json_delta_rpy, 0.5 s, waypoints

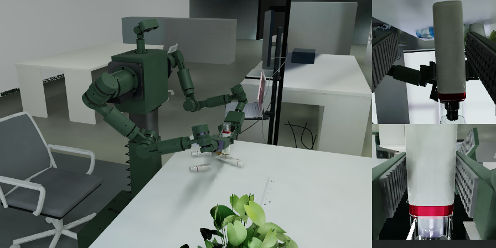R 474 -16 212, 2 98 -21, -100 2 -1, 38. L 457 47 181, -7 -94 -34, 99 -9 7, 62. Camera 852 -1681 903, -32 88 -34, 94 34 0

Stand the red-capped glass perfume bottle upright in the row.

{"right": {"position": {"x": -10.2, "y": -6.1, "z": -88.1}, "rotation": {"roll": 0.2, "pitch": 0.1, "yaw": -7.7}, "grip": 0.38}, "left": {"position": {"x": -50.5, "y": 55.0, "z": -25.0}, "rotation": {"roll": 28.1, "pitch": -10.9, "yaw": -19.9}, "grip": 0.65}}
